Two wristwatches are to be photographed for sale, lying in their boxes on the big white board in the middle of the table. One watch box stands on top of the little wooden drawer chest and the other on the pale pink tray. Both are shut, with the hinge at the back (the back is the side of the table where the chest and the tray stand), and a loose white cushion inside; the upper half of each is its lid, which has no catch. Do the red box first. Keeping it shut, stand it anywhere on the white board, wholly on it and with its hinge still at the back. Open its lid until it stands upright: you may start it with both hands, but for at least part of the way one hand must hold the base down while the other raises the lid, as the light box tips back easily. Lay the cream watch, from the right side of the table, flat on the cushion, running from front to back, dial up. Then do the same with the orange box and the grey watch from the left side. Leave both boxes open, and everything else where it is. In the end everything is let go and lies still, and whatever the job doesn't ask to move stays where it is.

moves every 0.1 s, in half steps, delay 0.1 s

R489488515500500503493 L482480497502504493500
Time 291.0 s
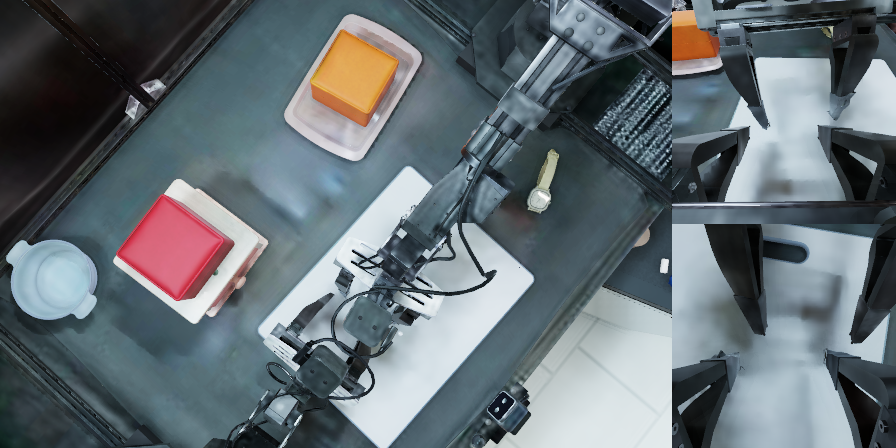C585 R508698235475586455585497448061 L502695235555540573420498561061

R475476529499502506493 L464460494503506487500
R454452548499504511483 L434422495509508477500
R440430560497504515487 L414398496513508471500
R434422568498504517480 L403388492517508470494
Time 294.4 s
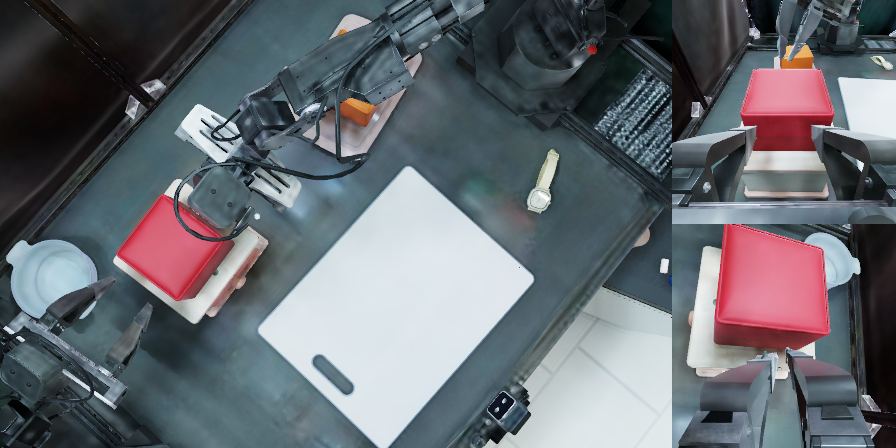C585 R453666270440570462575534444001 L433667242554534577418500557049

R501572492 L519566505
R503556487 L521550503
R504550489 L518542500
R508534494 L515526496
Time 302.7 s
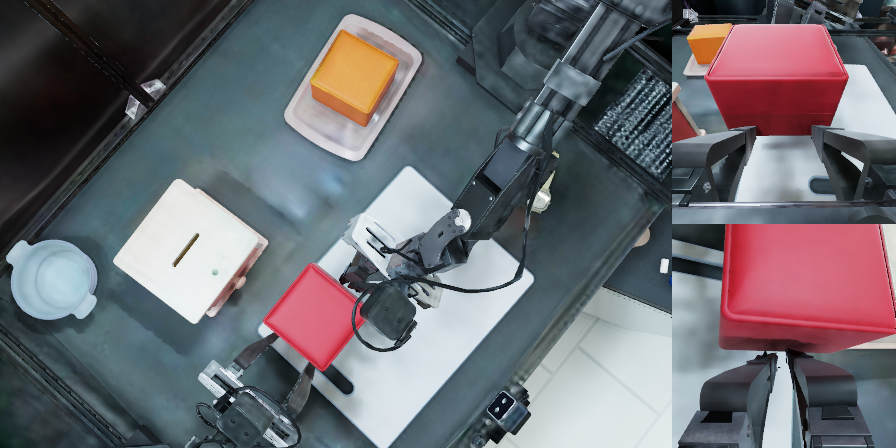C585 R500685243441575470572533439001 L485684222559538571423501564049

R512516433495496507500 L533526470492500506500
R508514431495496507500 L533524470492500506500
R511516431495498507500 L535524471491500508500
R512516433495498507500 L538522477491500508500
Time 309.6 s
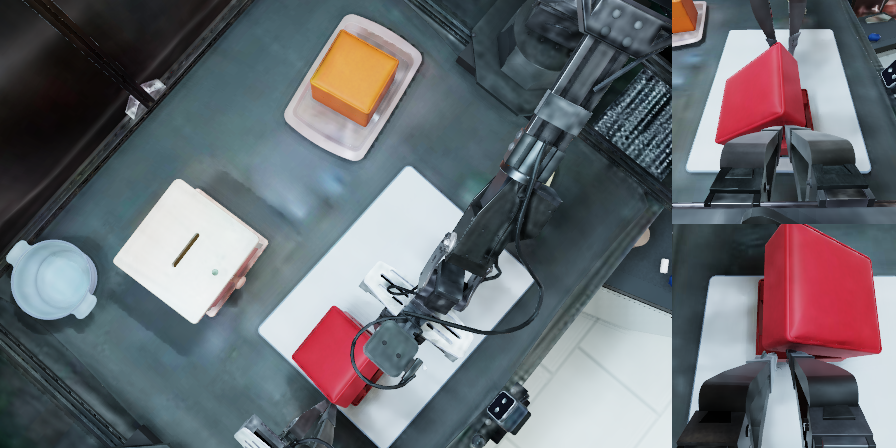C585 R513686224469579447576487436002 L495683204556556562425500567000

R471464503482508494500 L502486512
R474466500487508500500 L505490509
R482470510494506508500 L496492498
R487468519500504516500 L487492487
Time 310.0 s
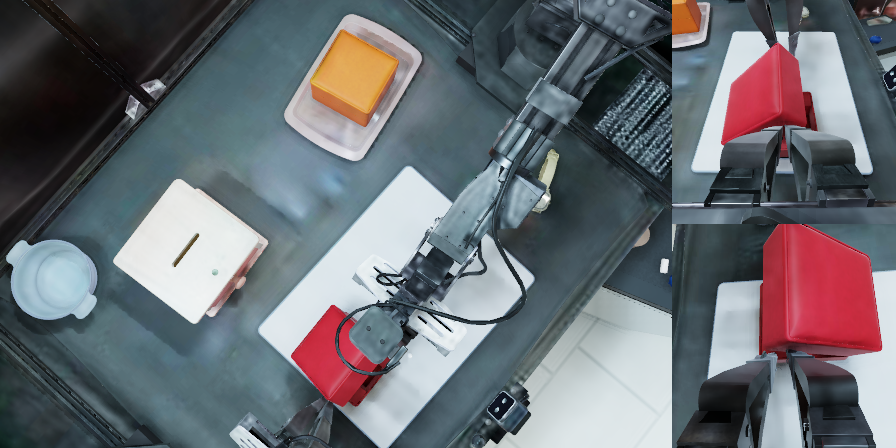C585 R512684224472578443574479436002 L494682205556555562425501566000

R497472521505502519500 L483498480
R509486521508500519500 L480510473
R516496507511496519500 L488516479501500502500
R517500496514494520500 L496522485
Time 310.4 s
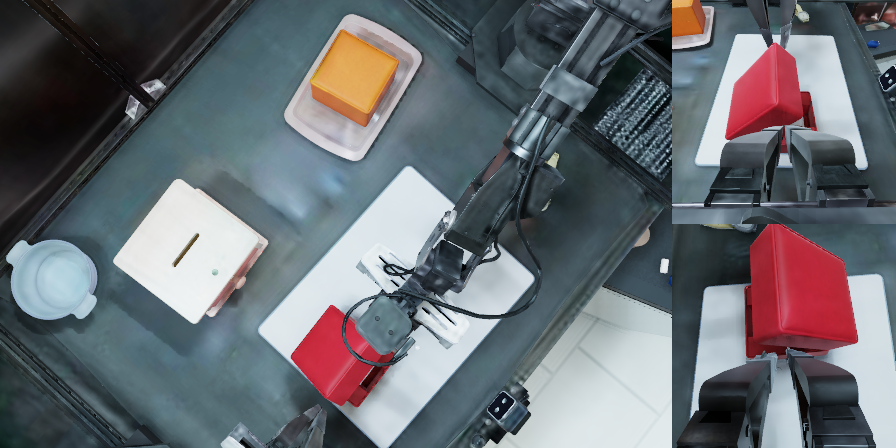C585 R512682228464577447573487432002 L492680202556553563425502566000

R515504490515494521500 L503526487500500500500
R515512487518496522500 L507530489503502500500
R516520482522496526500 L510536487
R516522476524496529500 L511540485504502502500
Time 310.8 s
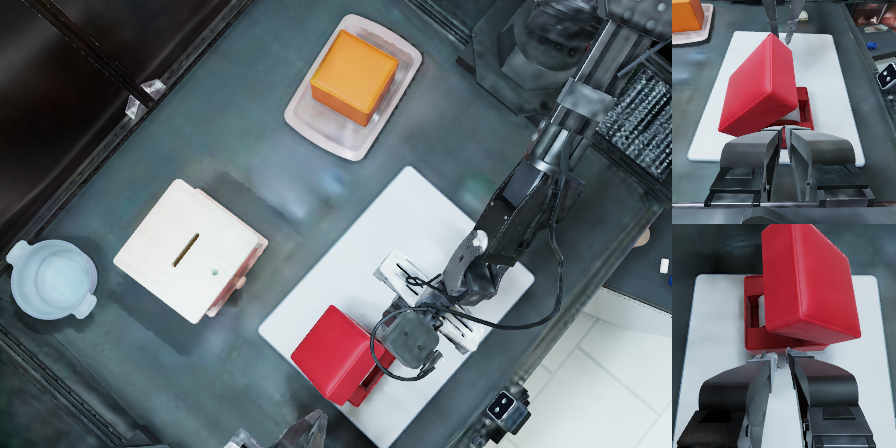C585 R515684227456577454574502433002 L493683200557552564424503565000

R522524467529494538500 L516548482506502501500
R525528461535496546500 L519556479506502501500
R517516470525496534500 L511540485506504501500
R506502482510496518500 L502522493504504502500
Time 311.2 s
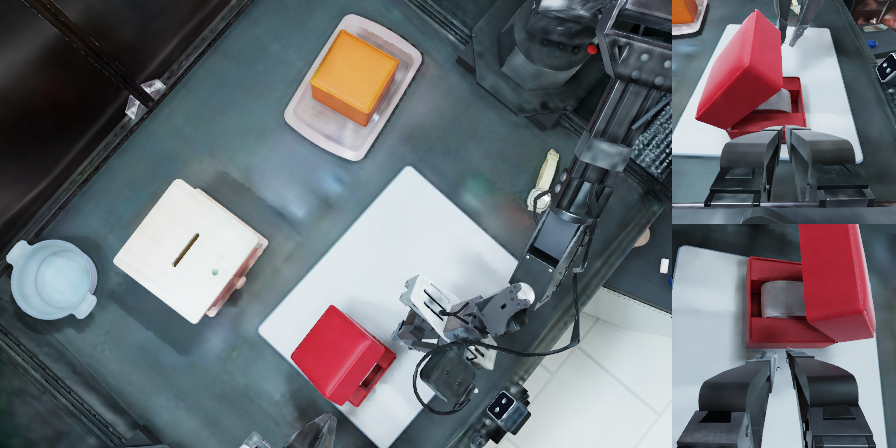C585 R519691224441574468572529437002 L496691198557550565424503565000

R492492491 L497510500
R489492496 L496508501
R492496496 L494506499
R490496498 L494508499
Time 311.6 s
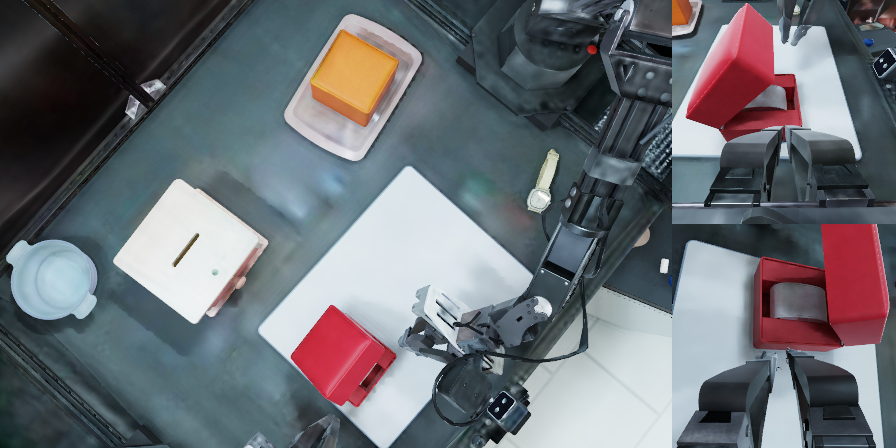C585 R521691222439572468572534439002 L497692197558549565425502566000

R492494496 L496506501
R496496498 L497504500
R496496498
hold
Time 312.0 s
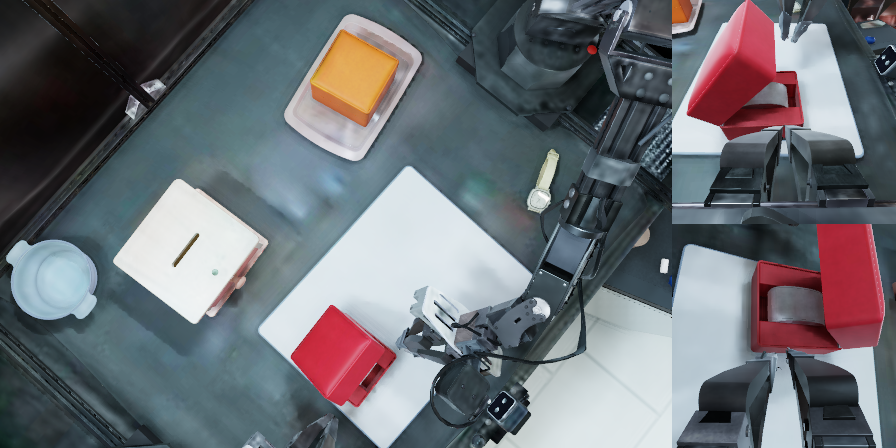C585 R520690222438572468571534439002 L496692197558549565425502566000

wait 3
R492510491 L503502500498498501500
R483520483502496499500 L508502501500494503500
R474532475500494497500 L518500500498494501500
R469540472500494497500 L527498501498494501500
R478538479 L527496504
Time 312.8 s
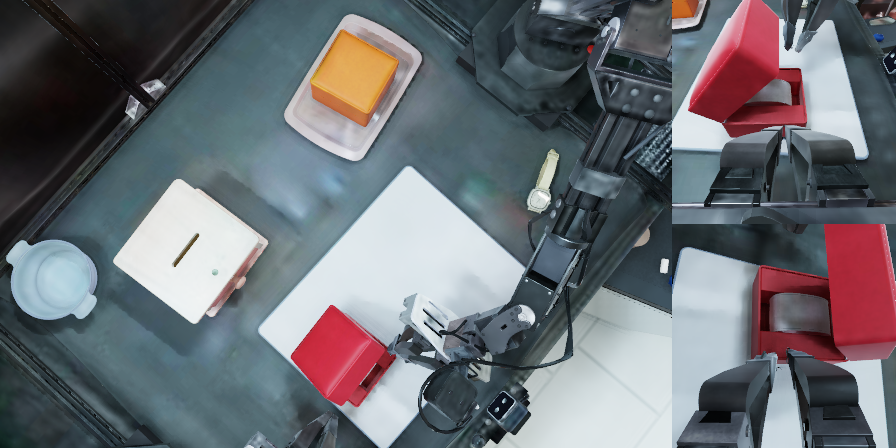C585 R517693219439572468572534439002 L496694197555551566422501563000

R491532489 L522496505
R501526494 L521496506
R503526497 L519496510
R504520502 L522494521
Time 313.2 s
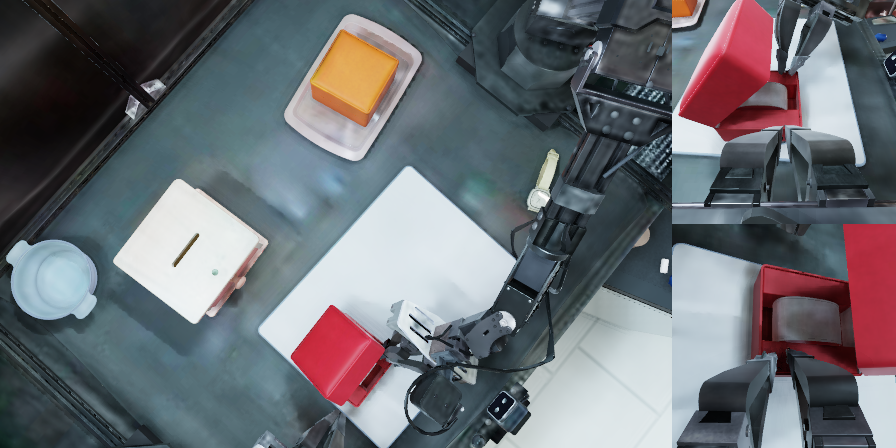C585 R514699217439572467573534440002 L499694198553552567422501562000

R507518505 L527494527
R508520506 L521486532
R509518508 L514478535
R509518511 L497462537
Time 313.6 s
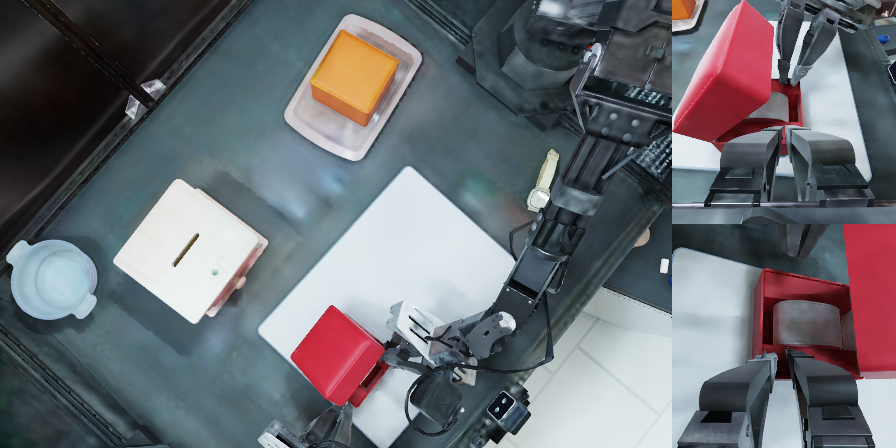C585 R514699216439571466573534440002 L501694202553552567421500562000

R509518511 L484450534
R510520512 L474448532
R509518511 L466450534
R510518512 L463458536
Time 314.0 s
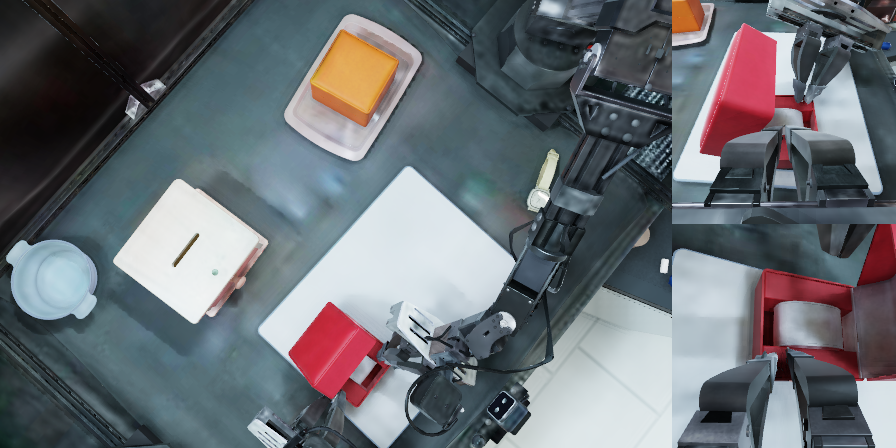C585 R514699216439571465573533440002 L499688207554552566422501562000

R510520512 L458464537
R510520512 L463476533
R509518514 L469480528
R507516512 L483490517
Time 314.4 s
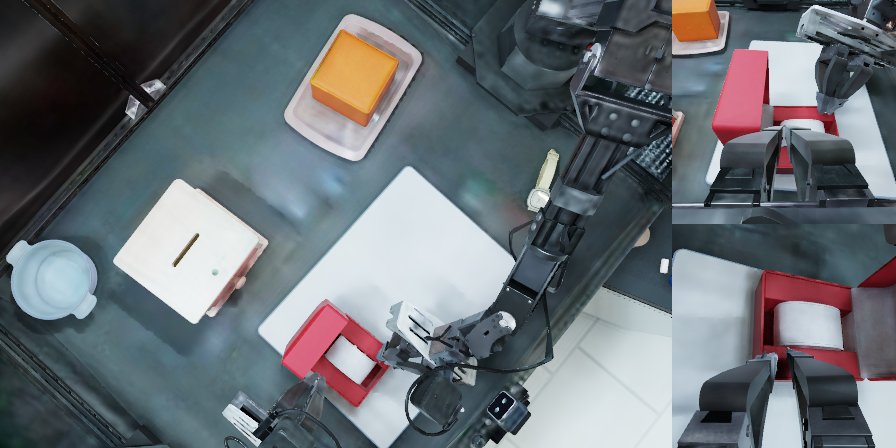C585 R514699216439571465573533440002 L491682214554552567421502562000

R506516513 L494494508
R507516512 L498494504
R509516511 L498496504
R507516512 L498496504
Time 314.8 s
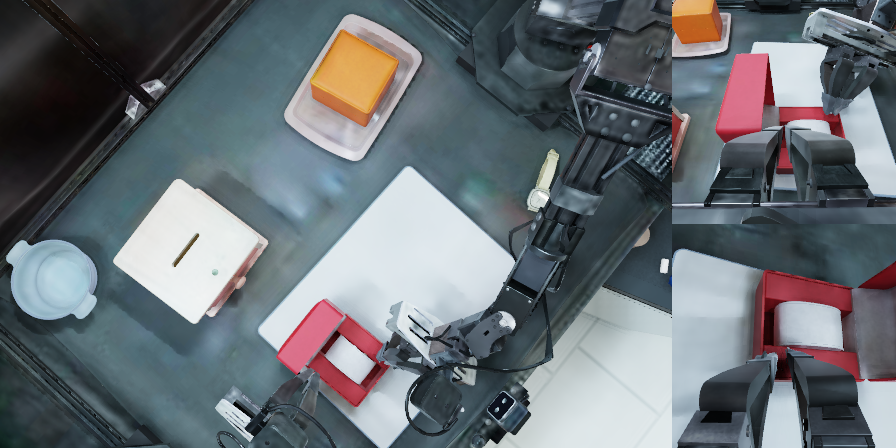C585 R514699216439571465573534440002 L490681215554552566422501563000

R506516513 L498498504
R507516512 L498496504
R509516511 L501496504
R507516512 L498498504
R507516512 L498498504
R507516512 L498498504
R506516513 L500498503
R506516513 L500498503
R507516512 L500498503
R507516512 L500498503
R507516512 L500498503
R507518512
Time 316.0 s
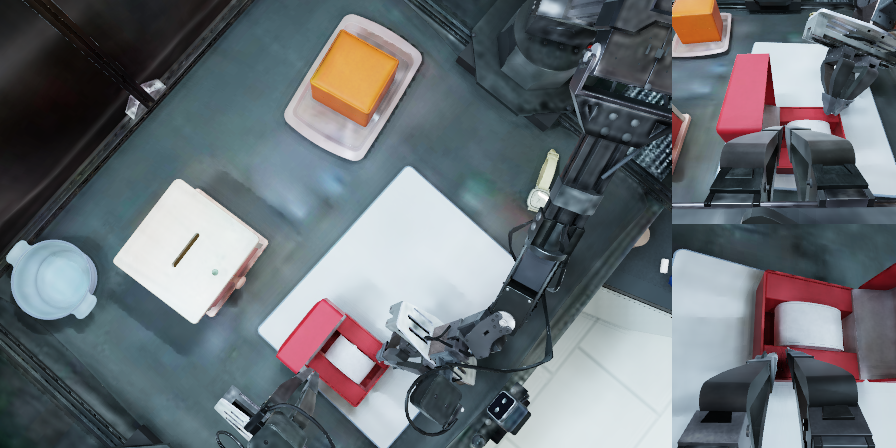C585 R513699216439571465573534440002 L489681215554552566422501563000

R507518512
R507516512
R518496509502500496500 L496494483500506497500
R526478507499500496500 L490490466501512494500
R555452519498500491505 L481476458501518489514
R577426527497498490505 L478464458503520485505
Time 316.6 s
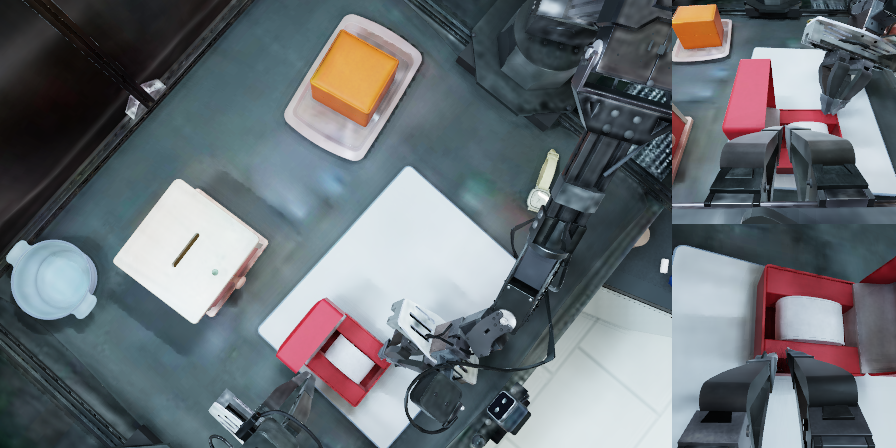C585 R515698217440573466573532439002 L488678213557549566424503564001

R600438565504498483513 L474450500505510491500
R613464601515498477512 L475444536505502496500
R618484623521496472518 L477444576501492504505
R619492630523494471513 L480446595499490511505
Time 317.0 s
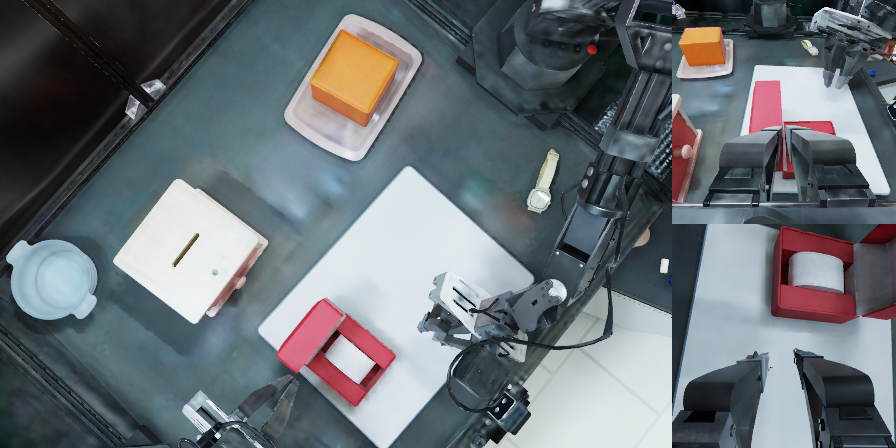C585 R531690229448580470576527442017 L483669216561543566425506566001

R618496633521492469519 L483456605495490519505
R620502635523490468513 L489466600494494521500
R580502587513494479508 L495480569494496518500
R580508590515492477500 L491482580495494525500
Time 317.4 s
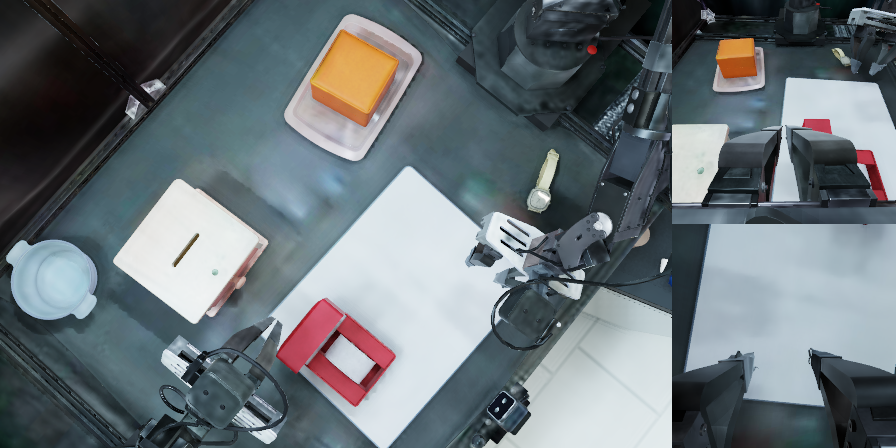C585 R550689251464591479583520448038 L478661235552549570420501559002

R594514607518488472500 L488478601494494531500
R613518627523482465500 L478478624494492539500
R620526632526480460500 L475482630492488540500
R609540625527480464500 L478492627490486542500
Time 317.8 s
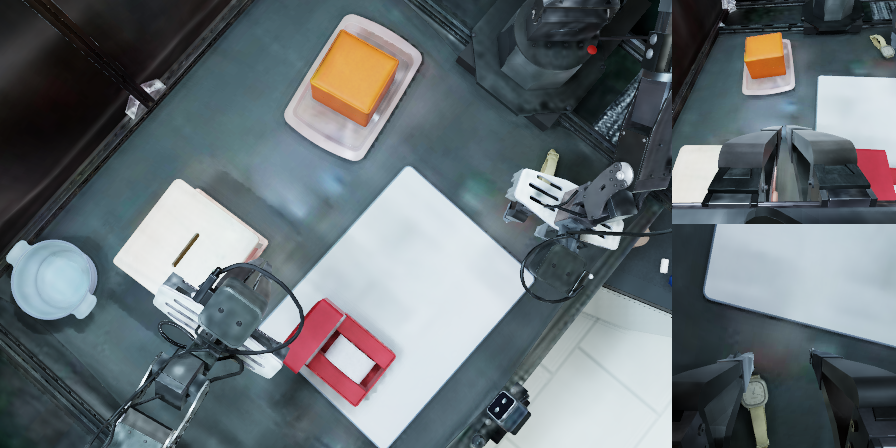C585 R566691269482598487589510455039 L474658254538560570417488554002

R599550616527482467500 L481502625490486542500
R564556574519488479500 L483512602492488538500
R531558537511494491500 L487518581494488531500
R510542515506498498500 L497508544497492518500
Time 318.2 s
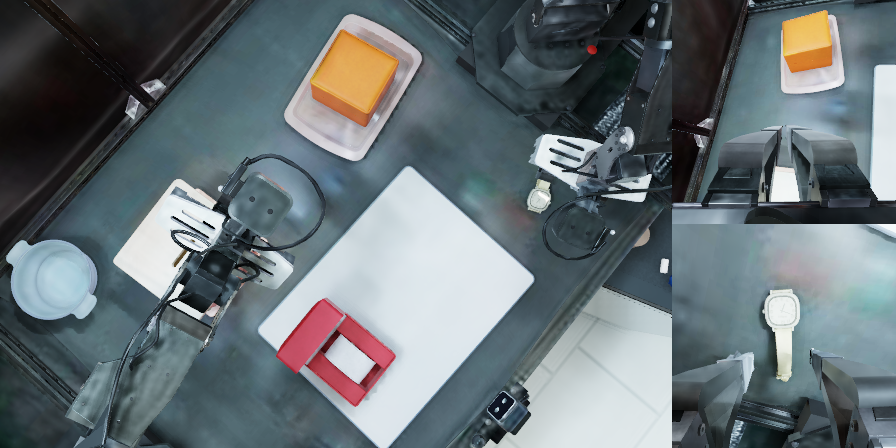C585 R580698284499600498593500463039 L470660275515571569417471548002

R507524512 L506496516499498508500
R505514512 L510488500
R505510512 L512488495
R505510512 L512488495
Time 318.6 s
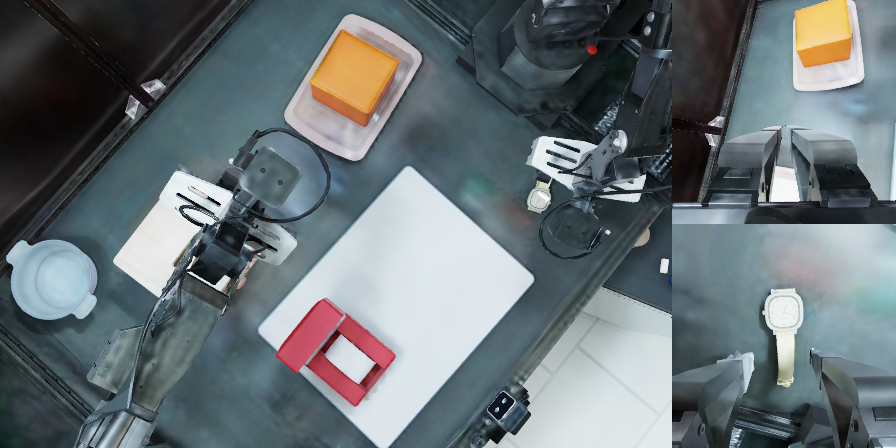C585 R581701284499600498593500463039 L468661279509573568418467546002

R505510512 L512488495
R505508509 L513488494
R502504506 L512490495
L509492495
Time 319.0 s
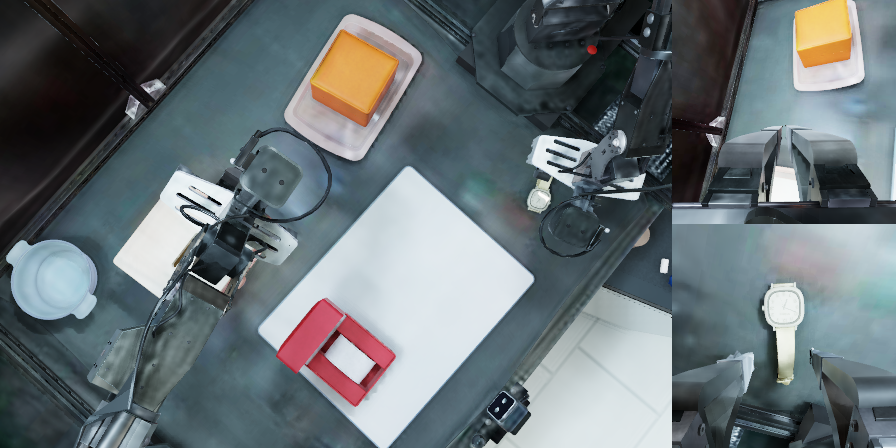C585 R581702286499600500593501464039 L469661279509573568418466547002

L504494499
L502492499
L502496499
hold
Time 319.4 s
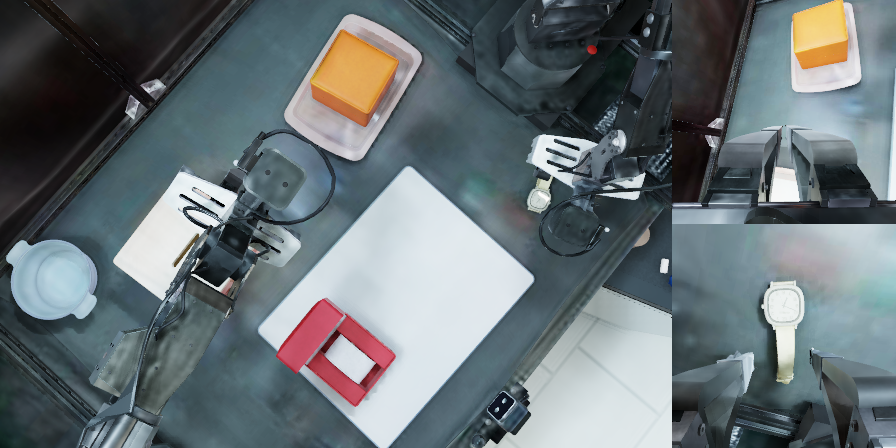C585 R581702286499600500593501464039 L469660279509572568418466547002

hold
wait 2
R500508500
R499516498
R499528498
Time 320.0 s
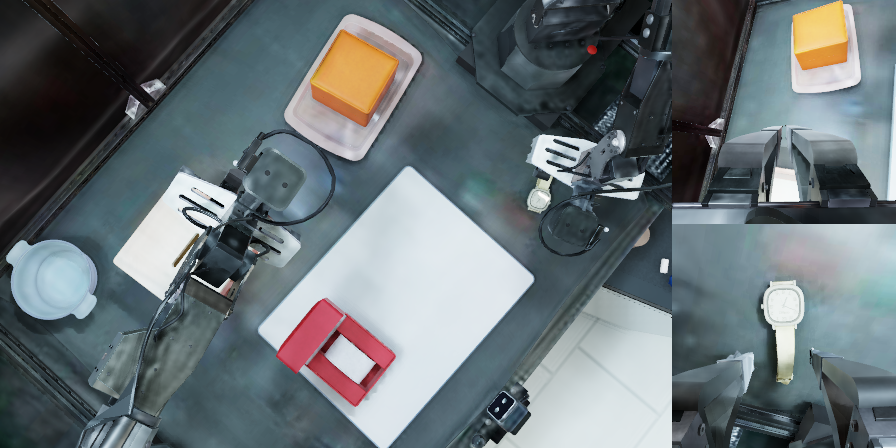C585 R581703286499600500593501464039 L469660278510572568418466547002

R499536498500498500500
R499532498
R497526500
R497516500
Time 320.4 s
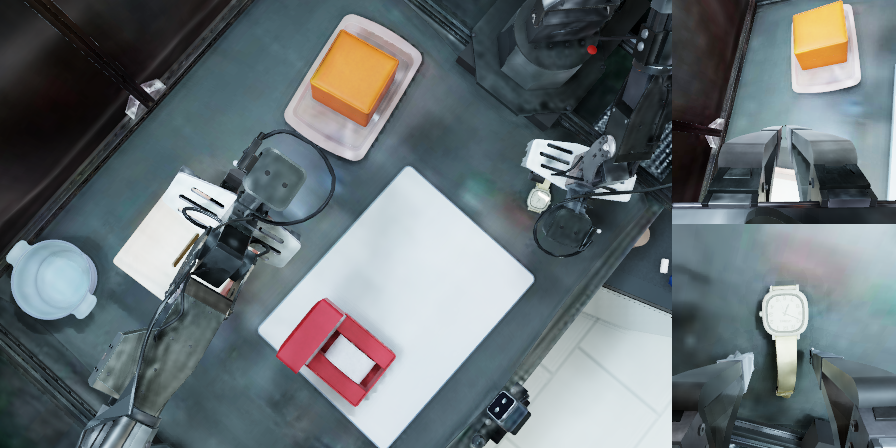C585 R582708286500600500593501464039 L469660278510572568418466547002

R497508500
R497502500
hold
R496502498500500500467
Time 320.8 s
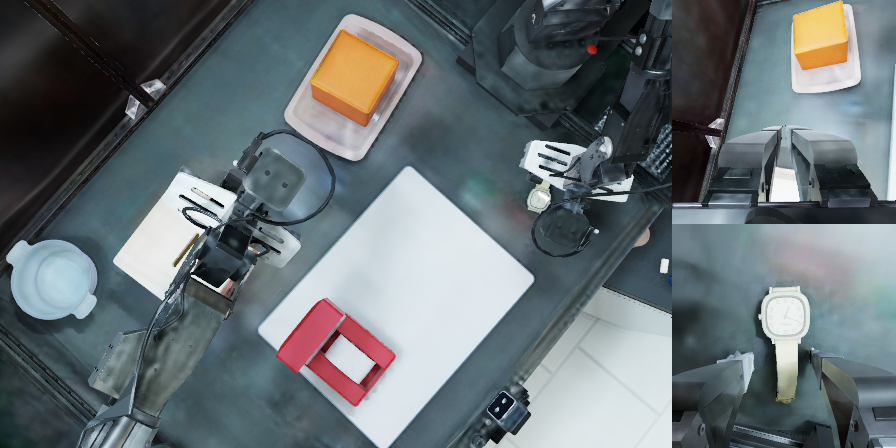C585 R582710286500600500593500465039 L469660278510572568418466547002

R497502500500500500467
R499500498499500498479
hold
hold
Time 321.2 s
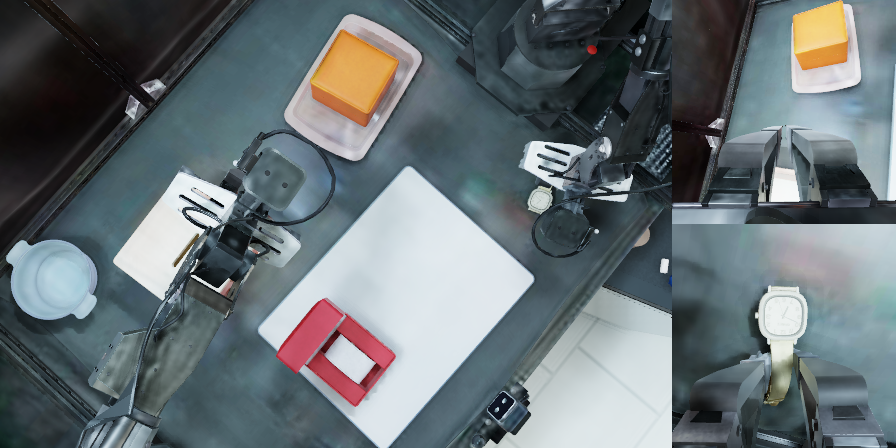C585 R582710286500600500594500465009 L469660279510572569418466547002

hold
R499476498
R498454501
R500416497
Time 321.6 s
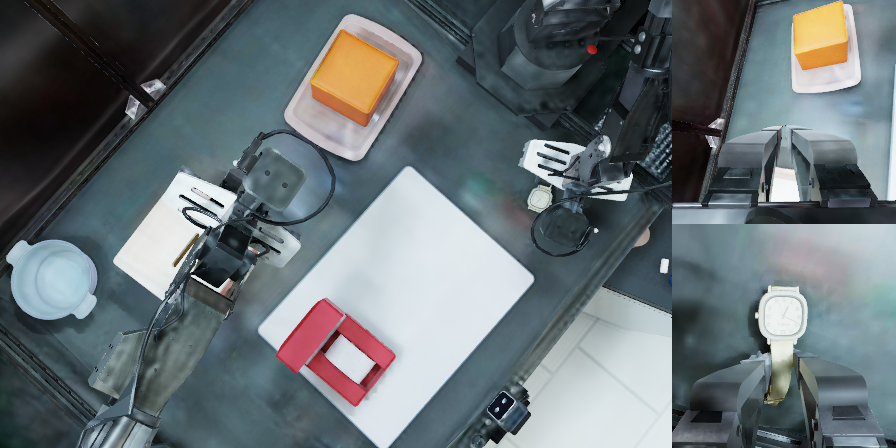C585 R581708287500600501594501465009 L469660279510572569418466547002

R502390490
R503418487
R503456487
R503482487497500500504
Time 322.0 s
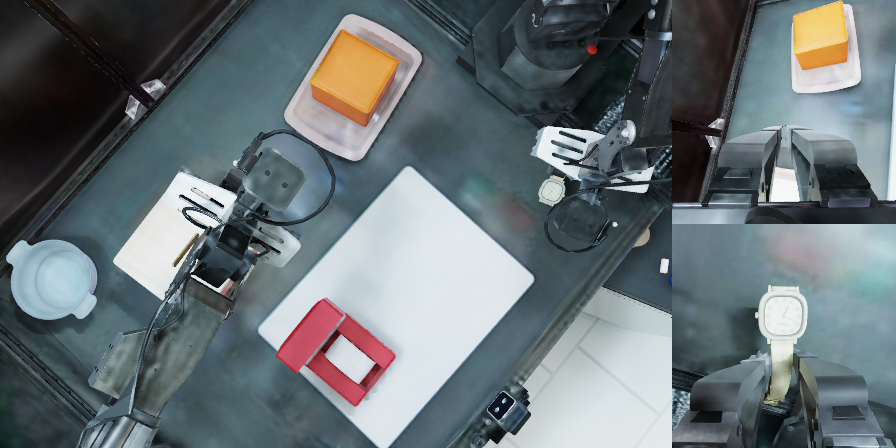C585 R581696288500600502594501465009 L469660279510572569418466547002

R504486489
R504486486497500500490
R502492490
R503496495497500500504
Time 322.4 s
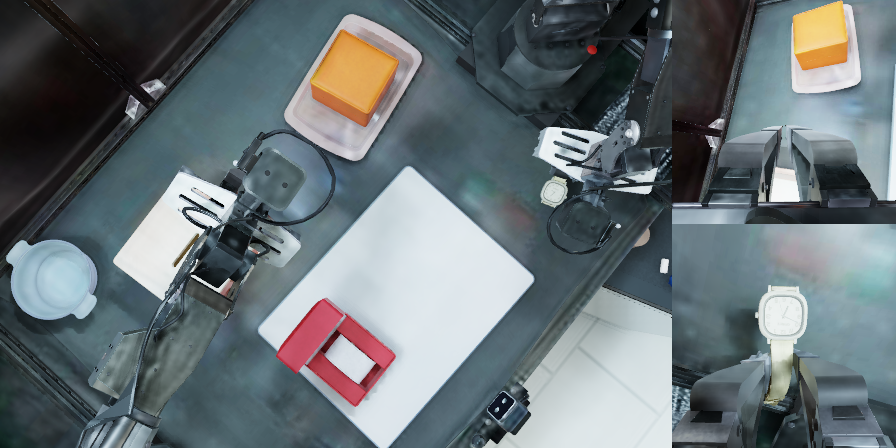C585 R581694287500600501594501465009 L469660279510572569418466547002

hold
hold
R502500499500500500490
hold
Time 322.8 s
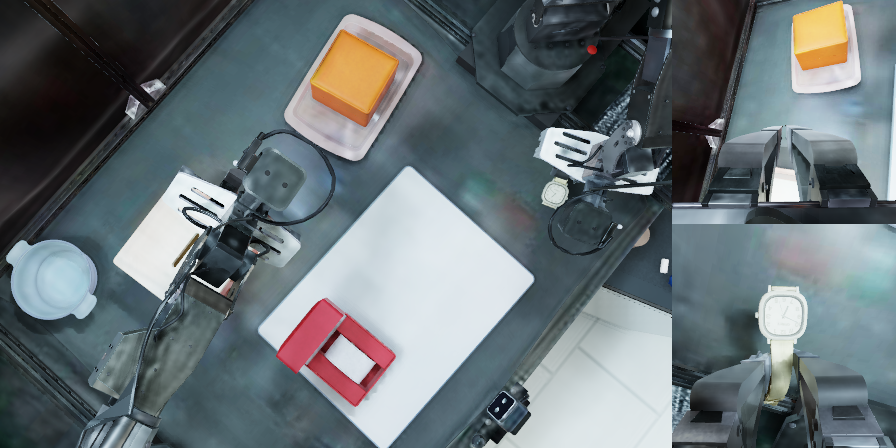C585 R581694286500600500594500465009 L469660279510572569418466547002

R500500500500500500504
hold
R479494478503496500500
R458490459506492501490
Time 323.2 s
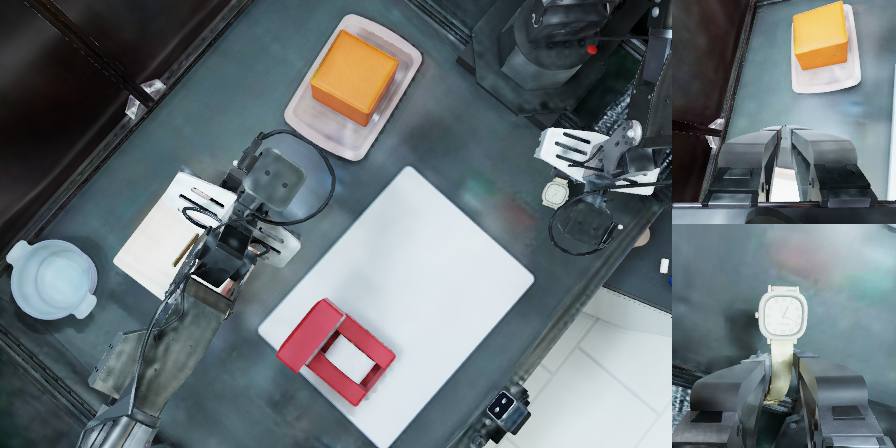C585 R581694286500600500594500466009 L469660279510572569418466547002

R423484432507482499491
R400478411507476499504
R387478399506468498500
R387482399506462498500
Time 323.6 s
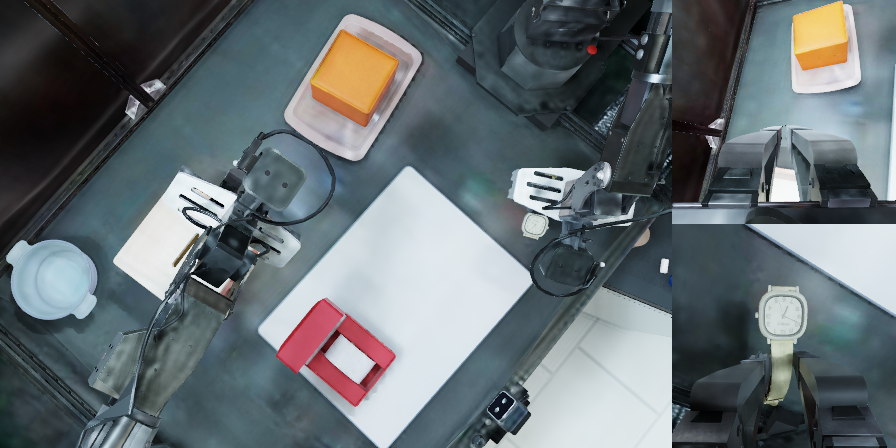C585 R569690272500600503598500479009 L469660279510572569418466547002

R386486397503456497500
R387488399502454499500
R384488398499450498500
R383490397499448498500
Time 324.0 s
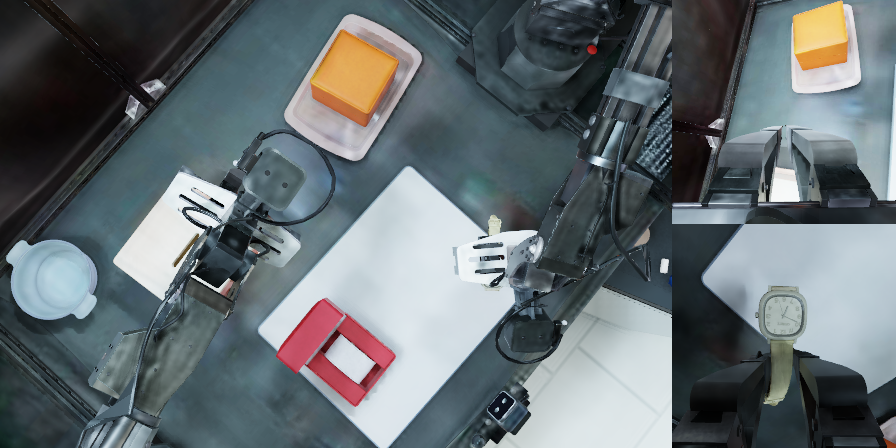C585 R550688253501600504600499509009 L469660279510572569418466547002

R383492397496444501500
R384492398494442502500
R383490397493440504500
R382488398489440506500
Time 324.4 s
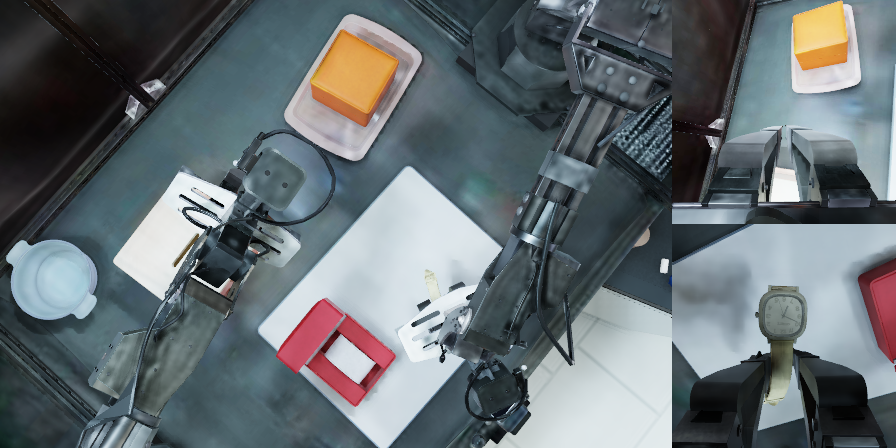C585 R531688234499600502589500546009 L469660279510572569418466547002

R384492404488442507500
R382496408488442510500
R403512443491466508500
R424528477494488502500
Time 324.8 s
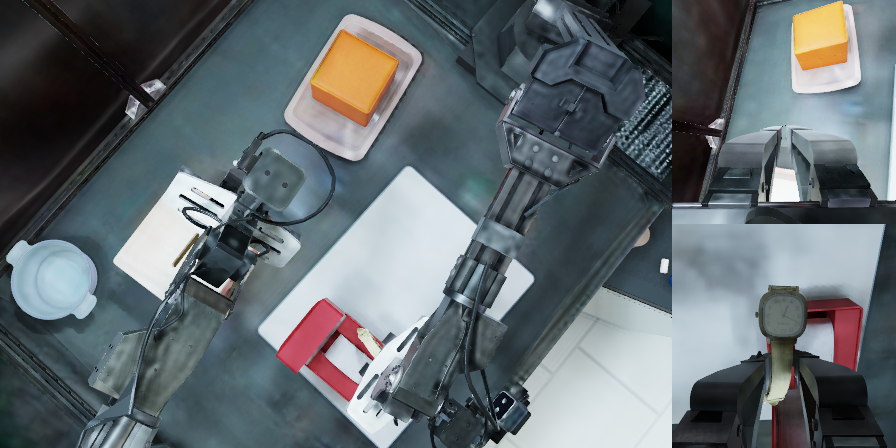C585 R513690216496600495566507575009 L469660279510572569418466547002

R450530500
R467528504
R481518503
R488512505
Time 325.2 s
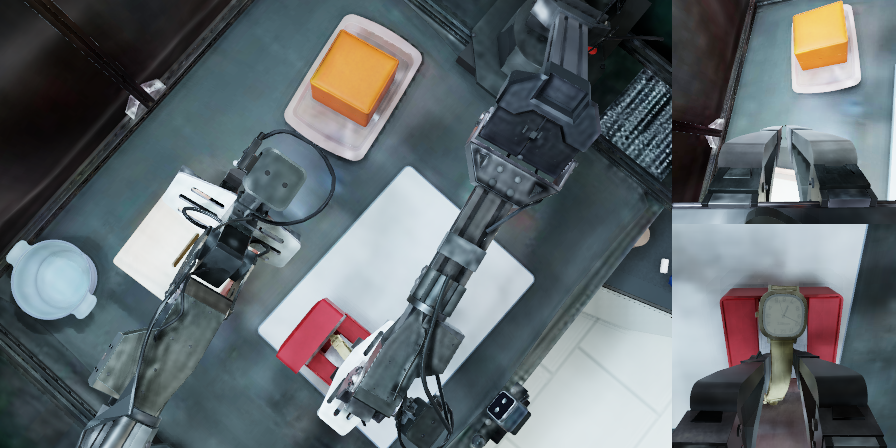C585 R505697214495600494564508576009 L469660279510572569418466547002

R495504507
R498500510
R498496510
R498494510
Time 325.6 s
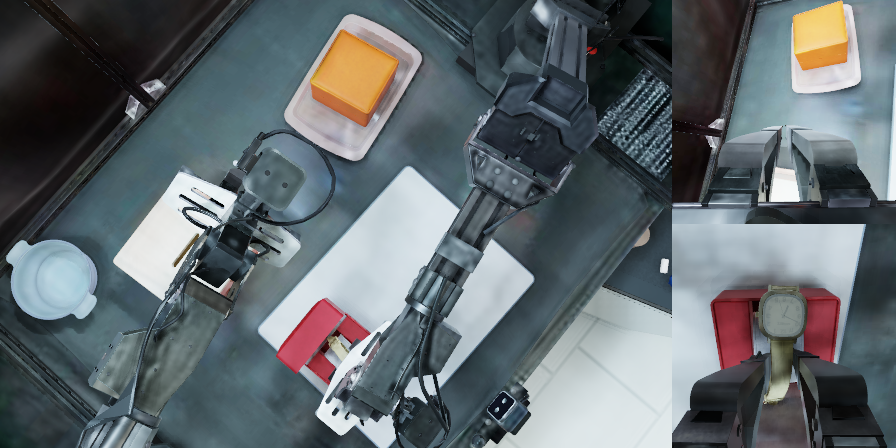C585 R504699214495600493564509576009 L469660279510572569418466547002

R498494510
R496492508
R495490507
R497492505
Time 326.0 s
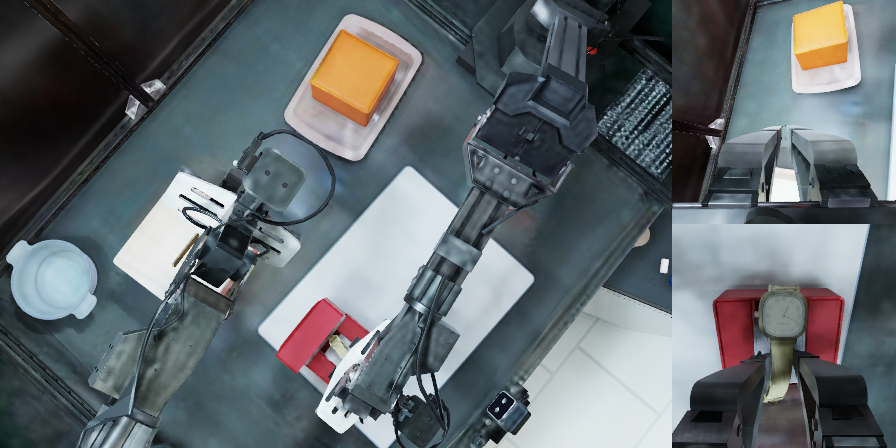C585 R504699214496600493564508577009 L469660279510572569418466547002

R497492503
R498490501
R500492500
R499492498
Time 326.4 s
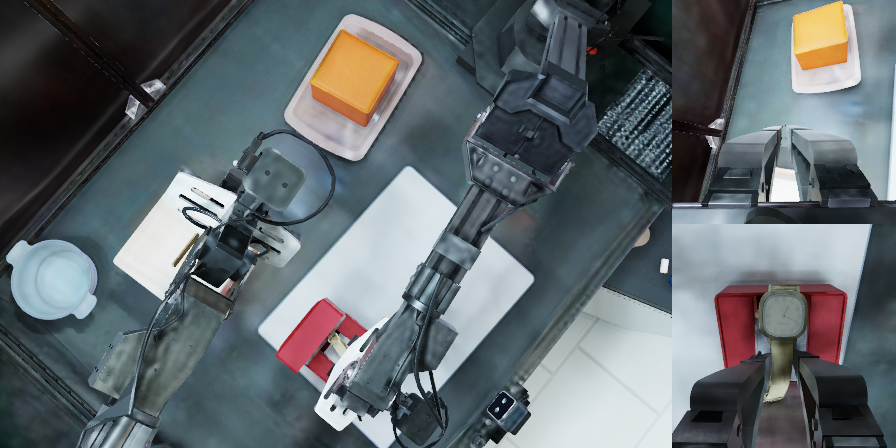C585 R504699215496600493564508577009 L469660279510572569418466547002

R499494498
R499494496
R500496497
R500496497
R499496496
hold
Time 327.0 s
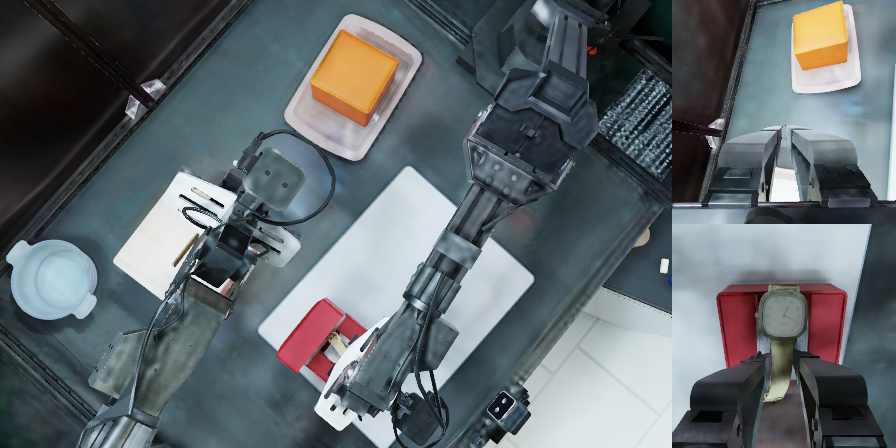C585 R504699215496600493564508577009 L469660279510572569418466547002

hold
R497500497501484502500
R496498493500470503500
R496500493498476501525
R499502496500490500525
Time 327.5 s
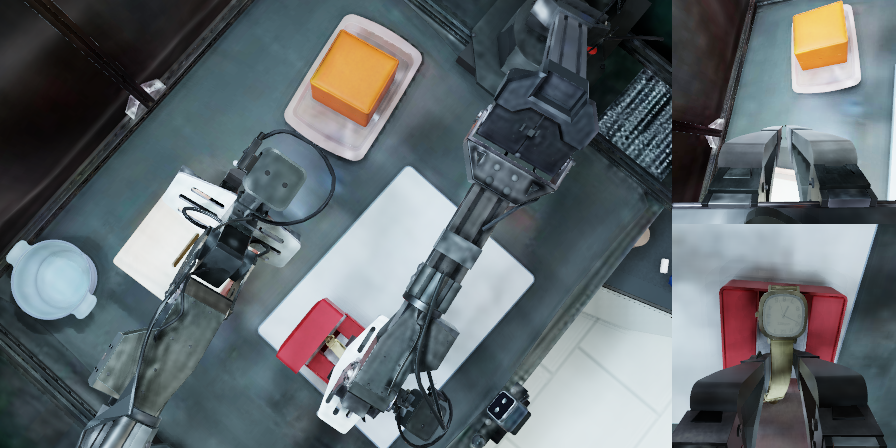C585 R504698215496600493555508583013 L469660279510572569418466547002

R497504497500498500516
R500508500
R498508501
R499508498
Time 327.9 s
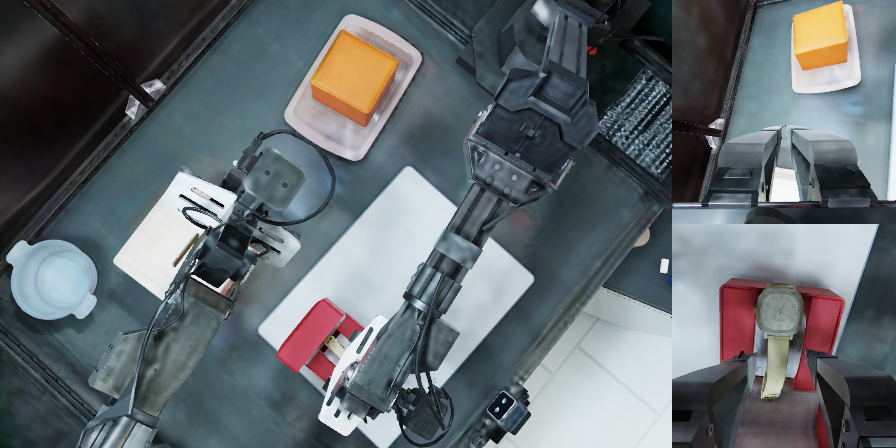C585 R504697215495600492553509584032 L469660279510572569418466547002

R498510501
R503486497496504508500
R506466495493506519500
R511428504484510534500
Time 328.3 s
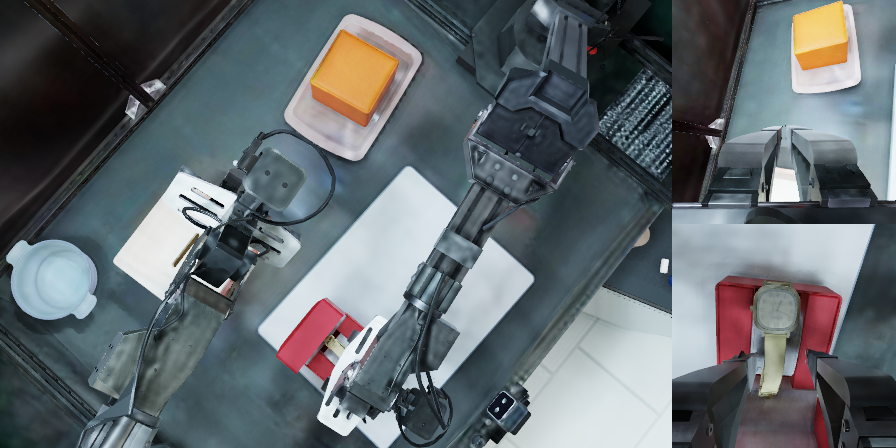C585 R502697215492599491554511583032 L469660279510572569418466547002

R522398508476510546500
R524400542473510546505
R523414577475508544505
R514428605471508540506
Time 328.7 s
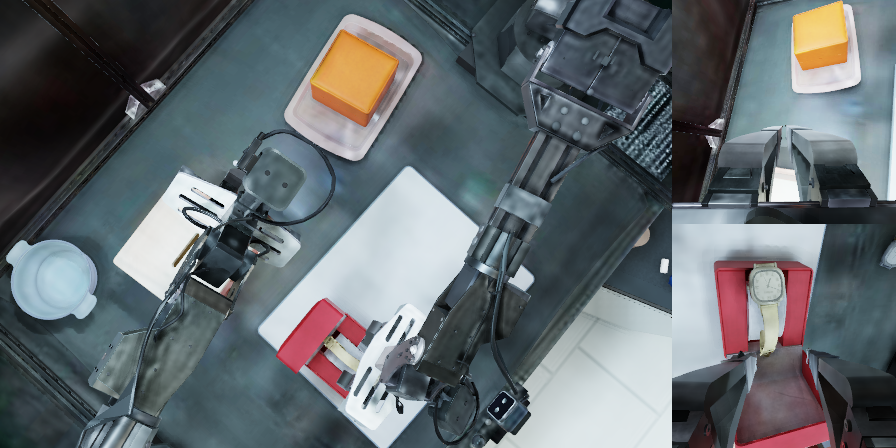C585 R504681218467592480555536576035 L469660279510572569418466547002

R512432618465506539500
R512436630457502536507
R511440639452500532505
R507454653449500527507
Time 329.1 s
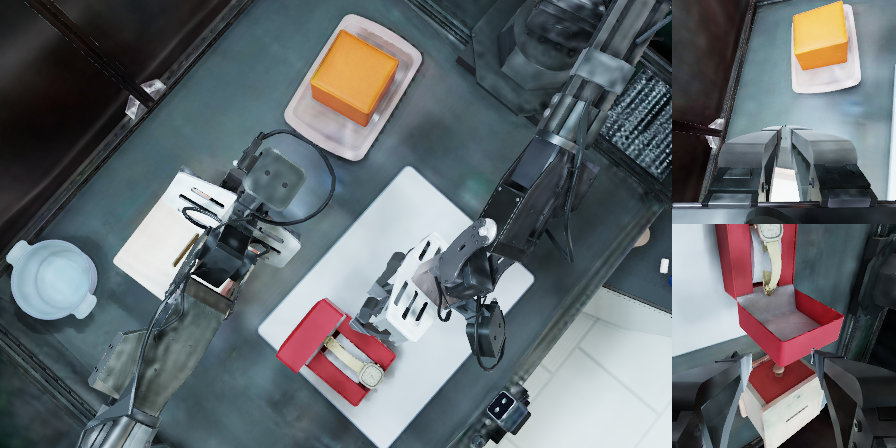C585 R506667238446574461546565560043 L469660279510572569418466547002

R506470661450502521505
R505494662453506513500
R505510662455510506500
R504532658463516497500
